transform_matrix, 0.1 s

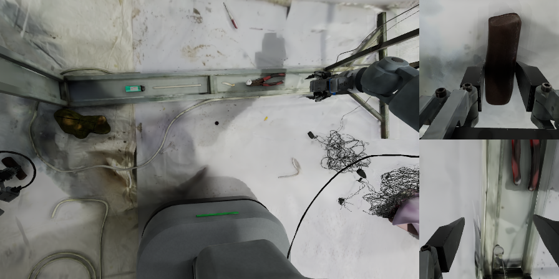R 528 -415 152, 15 3 -99, 97 17 15, 73. L 205 777 15, 22 16 -96, -59 81 0, 29. Camera 338 141 859, -3 -18 -98, -1 -98 18
right matrix: -0.172 0.973 0.151 0.528 0.985 0.169 0.031 -0.415 0.005 0.154 -0.988 0.152; gripper: 0.073
left matrix: -0.775 -0.591 0.224 0.205 -0.569 0.806 0.160 0.777 -0.276 -0.004 -0.961 0.015; gripper: 0.029

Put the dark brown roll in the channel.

right matrix: -0.172 0.974 0.150 0.528 0.985 0.169 0.031 -0.415 0.005 0.153 -0.988 0.152; gripper: 0.074
left matrix: -0.776 -0.589 0.225 0.205 -0.568 0.808 0.156 0.774 -0.274 -0.007 -0.962 0.020; gripper: 0.013
